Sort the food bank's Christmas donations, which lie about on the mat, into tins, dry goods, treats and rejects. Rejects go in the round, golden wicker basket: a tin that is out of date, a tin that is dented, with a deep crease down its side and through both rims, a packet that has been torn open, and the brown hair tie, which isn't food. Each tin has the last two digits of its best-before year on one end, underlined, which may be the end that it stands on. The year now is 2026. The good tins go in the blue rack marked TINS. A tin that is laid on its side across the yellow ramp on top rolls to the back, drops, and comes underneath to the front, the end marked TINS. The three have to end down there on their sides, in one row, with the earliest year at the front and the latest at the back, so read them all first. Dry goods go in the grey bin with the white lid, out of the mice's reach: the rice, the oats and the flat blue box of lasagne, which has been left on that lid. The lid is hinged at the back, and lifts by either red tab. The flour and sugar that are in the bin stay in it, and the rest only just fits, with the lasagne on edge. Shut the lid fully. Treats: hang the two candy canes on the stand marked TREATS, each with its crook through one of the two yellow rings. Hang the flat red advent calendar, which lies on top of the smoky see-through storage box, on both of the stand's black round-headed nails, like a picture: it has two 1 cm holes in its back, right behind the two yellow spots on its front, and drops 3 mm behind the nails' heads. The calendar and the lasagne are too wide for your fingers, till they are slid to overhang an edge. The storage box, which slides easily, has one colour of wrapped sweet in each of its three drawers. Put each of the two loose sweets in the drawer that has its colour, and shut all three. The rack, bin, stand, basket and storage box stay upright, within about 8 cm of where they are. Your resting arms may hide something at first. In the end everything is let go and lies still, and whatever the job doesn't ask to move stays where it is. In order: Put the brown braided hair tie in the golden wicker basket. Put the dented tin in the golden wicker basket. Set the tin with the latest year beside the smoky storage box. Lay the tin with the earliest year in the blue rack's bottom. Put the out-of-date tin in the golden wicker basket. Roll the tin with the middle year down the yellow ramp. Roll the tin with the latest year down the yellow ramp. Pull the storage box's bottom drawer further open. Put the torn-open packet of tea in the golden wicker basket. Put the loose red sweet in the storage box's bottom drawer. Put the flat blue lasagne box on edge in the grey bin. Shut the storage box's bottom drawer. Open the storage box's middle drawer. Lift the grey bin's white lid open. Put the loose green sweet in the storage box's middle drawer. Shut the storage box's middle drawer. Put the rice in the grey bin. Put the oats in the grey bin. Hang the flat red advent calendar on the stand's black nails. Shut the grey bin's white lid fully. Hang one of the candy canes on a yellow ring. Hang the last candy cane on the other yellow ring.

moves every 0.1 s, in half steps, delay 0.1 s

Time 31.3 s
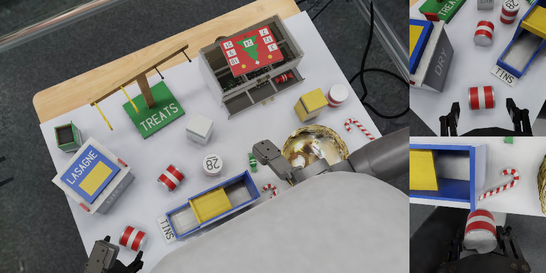C575 R540728267485598488585519549050e615623300 L457730250528571565592500461073e454638142

R535480557489472503490
R524486551493484502490
R528492551504488499490
R542492546507482498490
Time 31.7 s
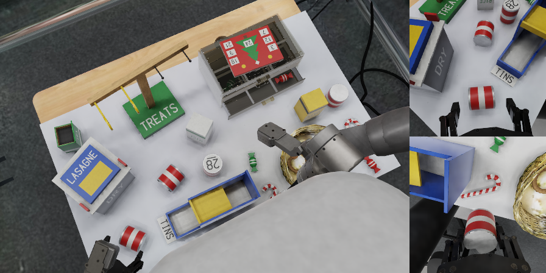C575 R547726275487597480576523561050e621614299 L457730250528571565592500461073e454638142

R555492552507480496490
R535494536505488497490
R538498533509490497490e523486480
R552500537514486496490e527484475
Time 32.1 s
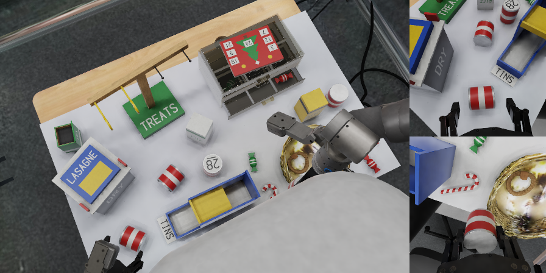C575 R556725283492598483568518571050e625609297 L457730250528571565592500461073e454638142

R564502538514486494490
R539500522509490497490
R540504521509490497490
R550510528514488496490
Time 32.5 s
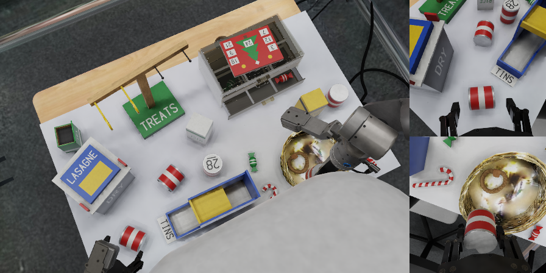C575 R567726290496600492562509578050e629606293 L457730250528571565592500461073e454638142

R565516534515488492490
R540534521508492494490
R514548508
R498548499
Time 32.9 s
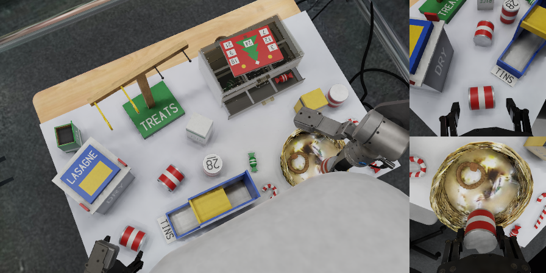C575 R576730295500600500556500583050e631605291 L457730250528571565592500461073e454638142

R499540502
R499526502
R498520501
R496520501
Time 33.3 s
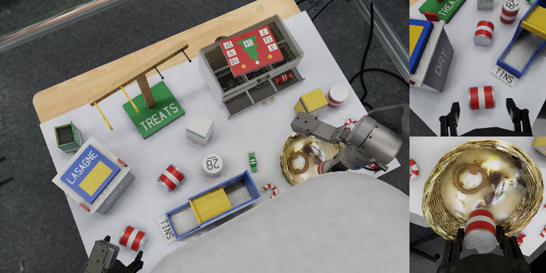C575 R576737295501600499556500583050e628609294 L457730250528571565592500461073e454638142

R496518501
R498516501
R498516501
R496516501
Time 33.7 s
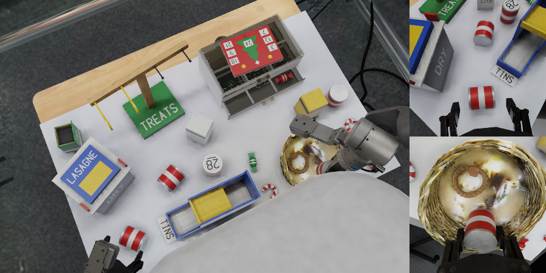C575 R576741295501600499556500583050e626611295 L457730250528571565592500461073e454638142

R496516501
R496510501e502510494
R498504501e504506493
hold
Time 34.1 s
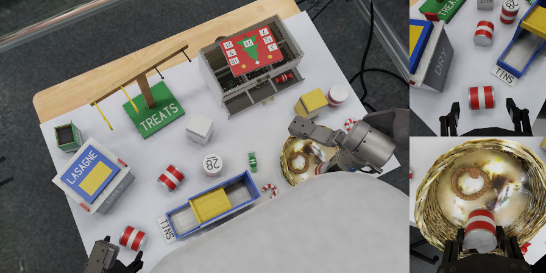C575 R576743294500600499556500583050e626613295 L457730250528571565592500461073e454638142

hold
R499498504
R499498504
R497500503
R495500503
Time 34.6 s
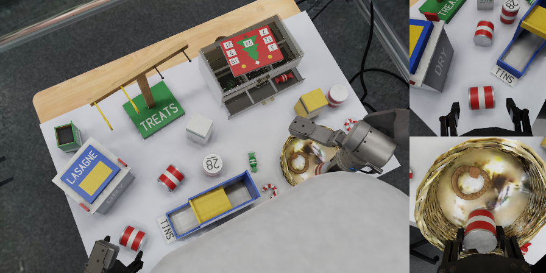C575 R576743295500600499556500583050e626613294 L457730250528571565592500461073e454638142

R497500503
hold
hold
R496500501
R496500501
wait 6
R500500500502500501514
R500500500502500501507
R501498498500500500506
hold
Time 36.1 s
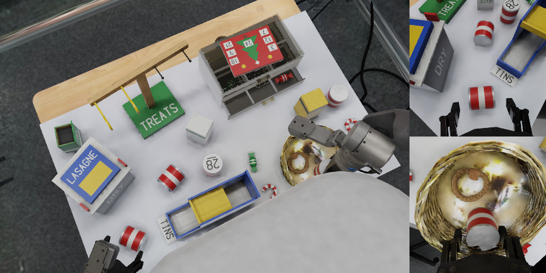C575 R576743295500600500556500583057e626613294 L457730250528571565592500461073e454638142

hold
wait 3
R500466500
R500430500
R502424521506500508500
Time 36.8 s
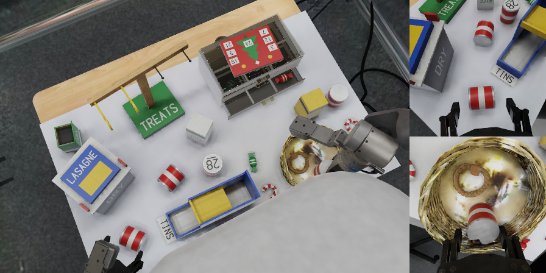C575 R576739294501600499556500583057e628610293 L457730250528571565592500461073e454638142

R507434540510500516500
R517466560514500521500
R520492571520502525500
R525506556516502517500
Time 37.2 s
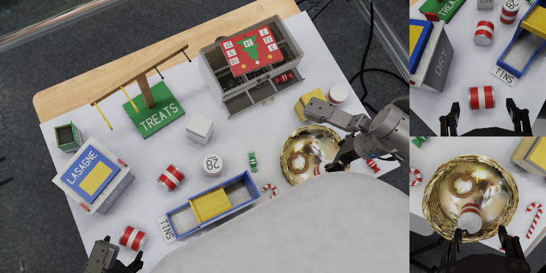C575 R577728303487599507555501583057e634600287 L457730250528571565592500461073e454638142

R530508551514500517500
R526508560516500524500
R532508554514502517500
R532510552512500516500
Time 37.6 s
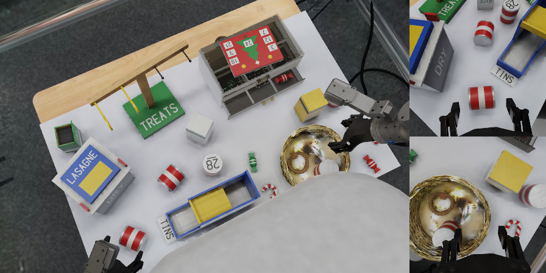C575 R580729315472594519556500583057e636597284 L457730250528571565592500461073e454638142

R527508561516500524500
R530510553514500517500
R528512546512500516500
R520508552513500521500
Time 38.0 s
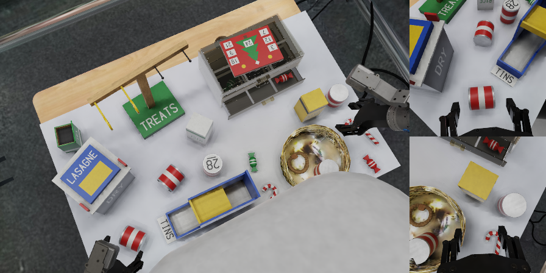C575 R585730327459587528556500583057e635599285 L457730250528571565592500461073e454638142

R527510550514500517500
R517508526508500509500
R514510517504498507500
R508506521505498510500
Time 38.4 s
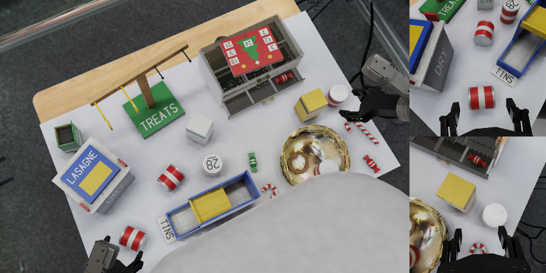C575 R588730335449579535556500583057e633603287 L457730250528571565592500461073e454638142

R513508525506500508500
R509506517505500506500
R509506513505500506500
R507506511503500505500
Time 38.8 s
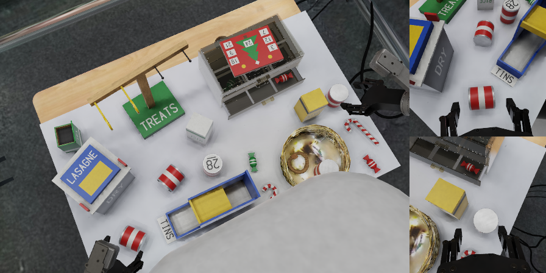C575 R589730340445574538556500583057e632606289 L457730250528571565592500461073e454638142

R508506509503498505500
R505504510
R507506511503500503500
R502504507
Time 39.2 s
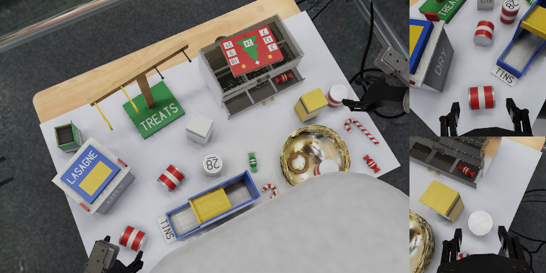C575 R590731343442571539556500583057e631608290 L457730250528571565592500461073e454638142

R502504499
hold
hold
R491526503500498500512
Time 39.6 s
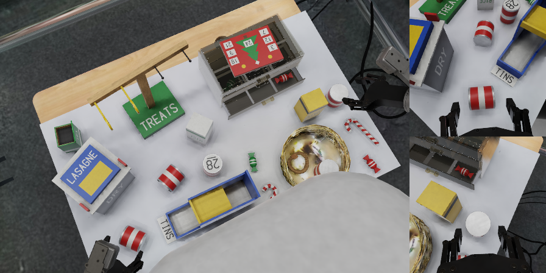C575 R590731343442571540556499583057e630610290 L457730250528571565592500461073e454638142

R483546509500498500511
R482542505498498501508
R489534503
R492530506
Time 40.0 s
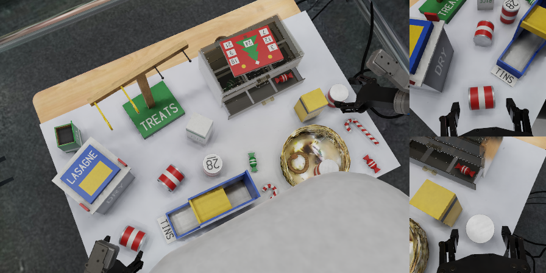C575 R588738344441571539556500583068e627616292 L457730250528571565592500461073e454638142

R486528504
R490524505
R495516503
R495512503
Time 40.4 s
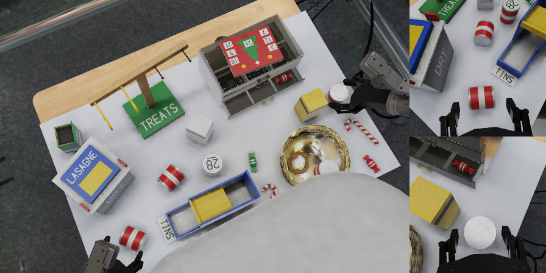C575 R586743346441571539556500583068e623621293 L457730250528571565592500461073e454638142

R495512503
R493514502
R493516502
R493514502
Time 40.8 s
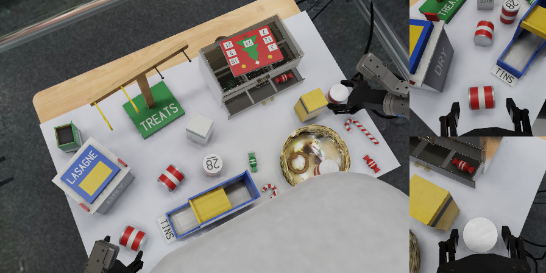C575 R585745346441571539556500583068e622624293 L457730250528571565592500461073e454638142

R496508501
hold
hold
hold
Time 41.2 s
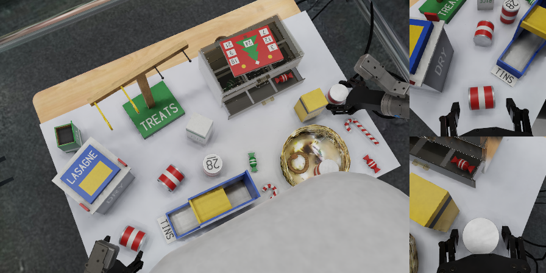C575 R585747346441571539556500583068e621625293 L457730250528571565592500461073e454638142

hold
R498500499500500500460
R500500500500500500460
R500500500500500500460
R500500500500500500460
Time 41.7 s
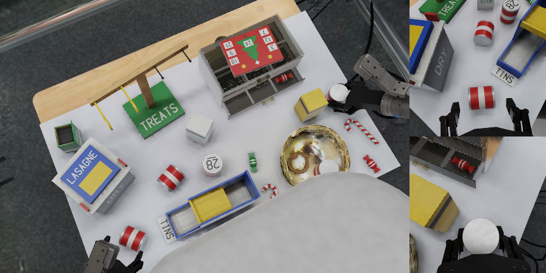C575 R585747346441571539555500583048e621625293 L457730250528571565592500461073e454638142

R500500500500500500460
R500500500500500500460
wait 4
R498454499
R496406499498500501490
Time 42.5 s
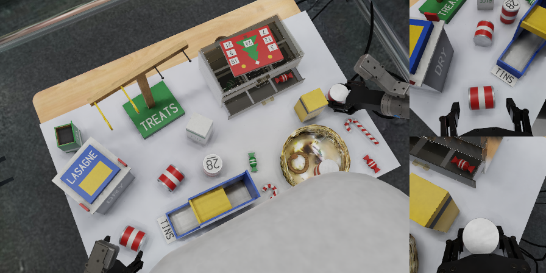C575 R585746346441571539555501583048e622623293 L457730250528571565592500461073e454638142

R493380504488504511490
R484384499479506521490
R474396496476506524490
R473406494476508524490
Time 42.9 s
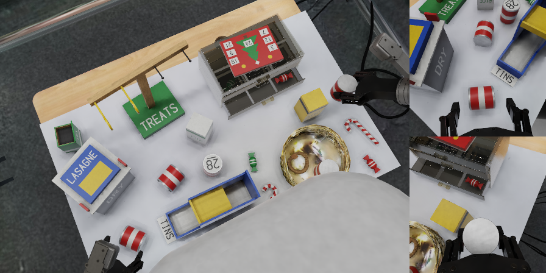C575 R583726344436570531557516581048e631607290 L457730250528571565592500461073e454638142

R464420487473508525490
R461430484473506525490
R454442480473506525490
R451450477472506523490
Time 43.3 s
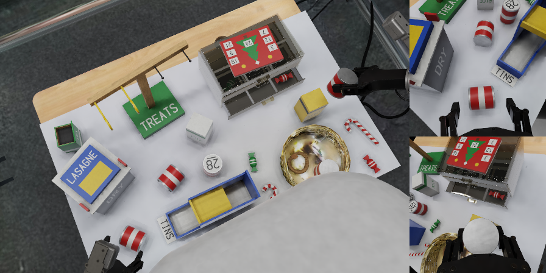C575 R576711340425563522556541572048e634600287 L457730250528571565592500461073e454638142

R448456472472506523490
R447456473473506525490
R448460472472506525490
R448460472472506525490
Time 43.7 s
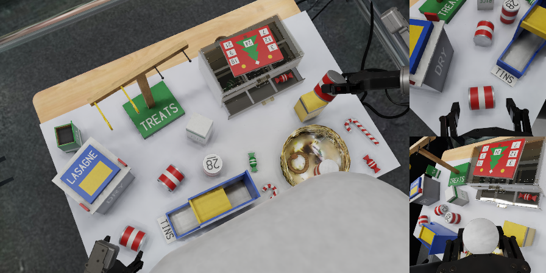C575 R566702334416553514550564558048e635599286 L457730250528571565592500461073e454638142

R444458470472506525490
R445460468472504525490
R445460468472504525490
R447460469472506525490
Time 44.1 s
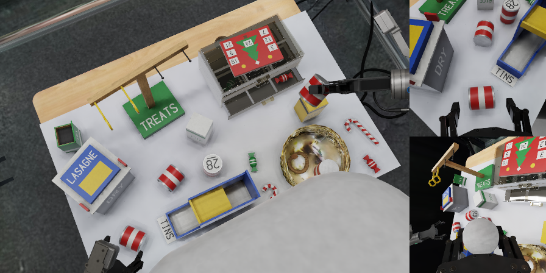C575 R556694329409540508540582541048e634599286 L457730250528571565592500461073e454638142

R452462471472506525490
R457466470470504524490
R464472474470504524490
R467472477470504524490
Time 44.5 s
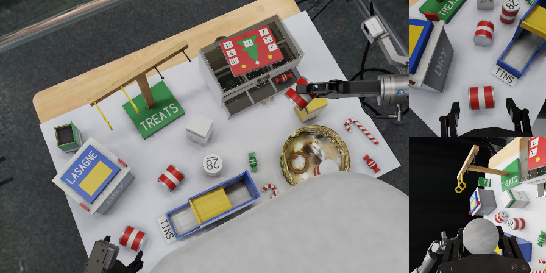C575 R547687324403525506525594521048e634601287 L457730250528571565592500461073e454638142

R475476480470506524490
R480478483470506524490
R489490488481502513490e499518496
R497498495e504510493
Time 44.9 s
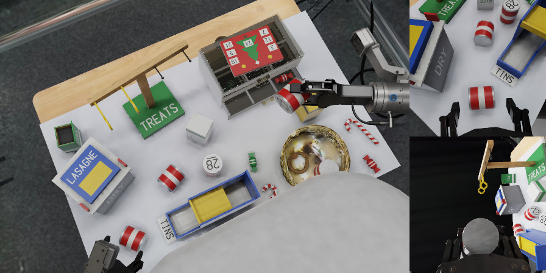C575 R542682321401509506510600501048e632604289 L457730250528571565592500461073e454638142

hold
R502502499
hold
hold
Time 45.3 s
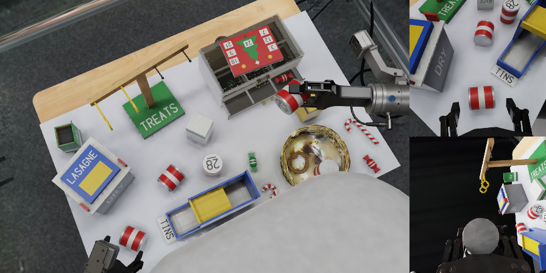C575 R542682321401509506509600499048e632606288 L457730250528571565592500461073e454638142

R498518499514494494490
R496534501527488487490
R493540504531486487490
R492536506531484487490
R492538506531484487490
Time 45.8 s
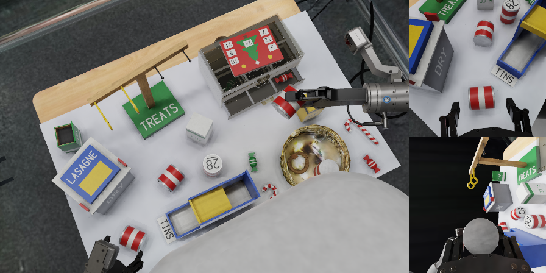C575 R541689320401517500517597518048e631608290 L457730250528571565592500461073e454638142

R491536508533486487490
R492538506531486487490
R492538506531486488490
R491536508531486488490
